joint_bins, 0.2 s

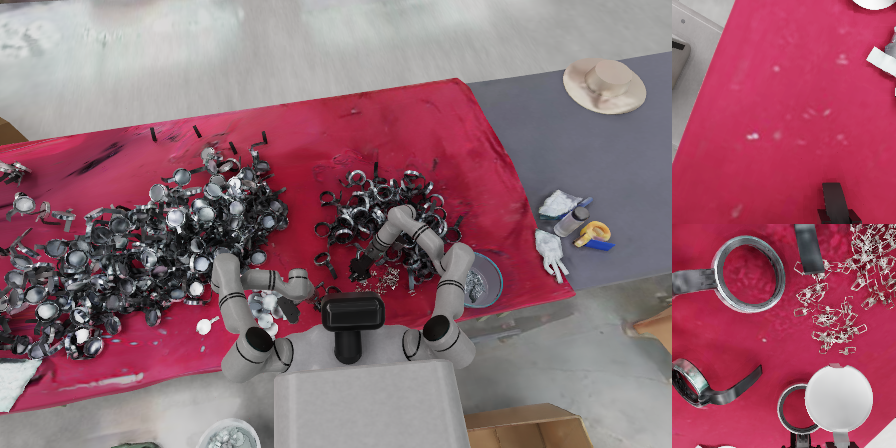R joints 60 92 -118 -57 -81 -88 270, 299 -47 138, -30 48 -82, -85 -52 1, 11. L joints -60 -88 157 105 122 62 -34, 244 82 33, 8 -15 -99, 86 51 -1, 17. Camera -170 31 1421, 47 -2 -88, -6 -100 -1

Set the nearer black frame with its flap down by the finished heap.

131 140 124 133 123 138 133 0 128 128 128 128 129 128 128 0
